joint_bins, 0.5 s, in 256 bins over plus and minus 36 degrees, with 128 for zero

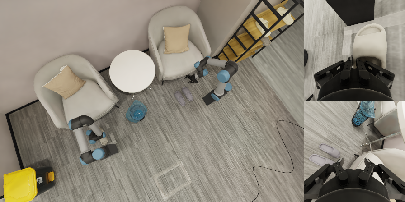R joints -167 -74 118 21 -299 75, 333 -513 -77, 24 55 -80, 75 41 52, 72. L joints -185 -5 126 -193 -115 -179, 252 860 -517, -31 -39 -87, -4 92 -40, 11. Camera -149 265 1869, 22 -11 -97, -46 -89 0

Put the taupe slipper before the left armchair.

128 128 128 128 128 128 216 128 134 122 129 128 127 97
